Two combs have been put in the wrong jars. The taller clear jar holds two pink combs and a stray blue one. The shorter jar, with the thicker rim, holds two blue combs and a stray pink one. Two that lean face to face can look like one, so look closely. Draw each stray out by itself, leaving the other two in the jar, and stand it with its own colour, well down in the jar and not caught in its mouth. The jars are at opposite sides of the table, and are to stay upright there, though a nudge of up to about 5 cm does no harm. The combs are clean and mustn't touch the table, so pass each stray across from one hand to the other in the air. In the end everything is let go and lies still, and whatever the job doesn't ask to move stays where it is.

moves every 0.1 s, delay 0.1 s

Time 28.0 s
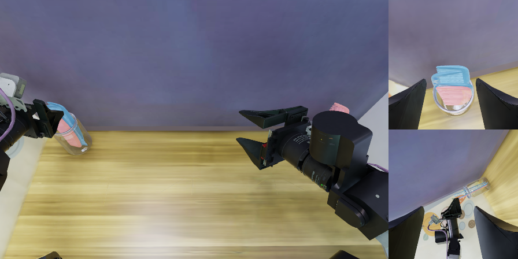C558 R527612322457539581501590457064 L407628346521526594597506476064

L500506489506503497500
L500506489506503496500
L500506490505503496500
L501506493502502496500
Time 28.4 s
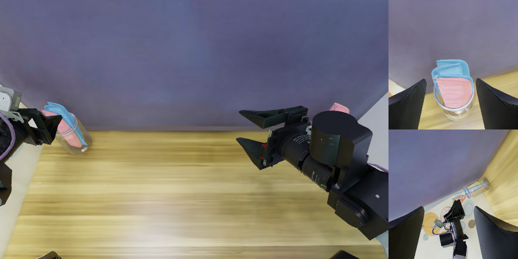C558 R527612322457539581501590457064 L406628344524516596596508475064

L501505496500501497500
L500504497
L499504498
L499504498
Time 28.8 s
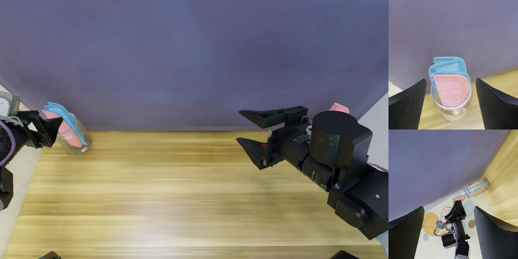C558 R527612322457539581501590457064 L407629343526514596596507473064

L498502499
L498501499
hold
hold
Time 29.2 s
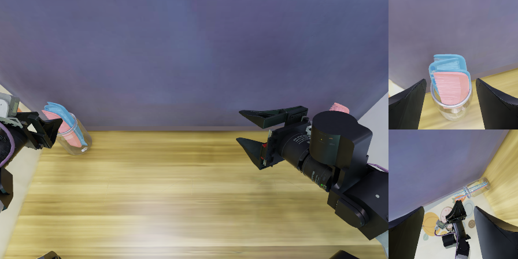C558 R527612322457539581501590457064 L406629342525514596596505474064

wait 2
L502501501500498500492
L503501503500497499492
L502501505500497499495
L502500507
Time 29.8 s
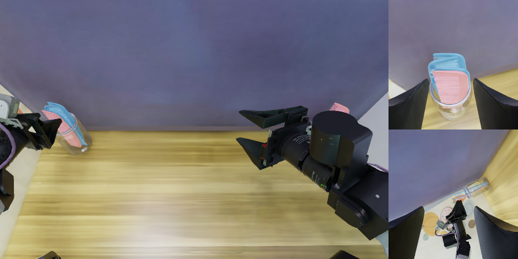C558 R527612322457539581501590457064 L407629342525513596596505474057

L502501507
L502503507
L501503506
L500503505
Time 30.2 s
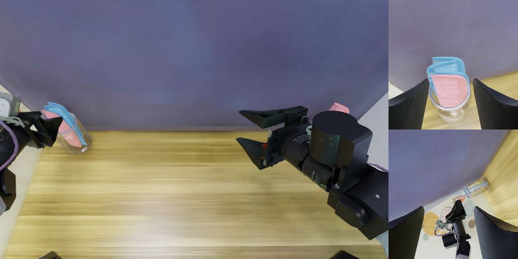C558 R527612322457539581501590457064 L407629343524513596597505475057

L500502505
L500502505
L500502505
L499501504
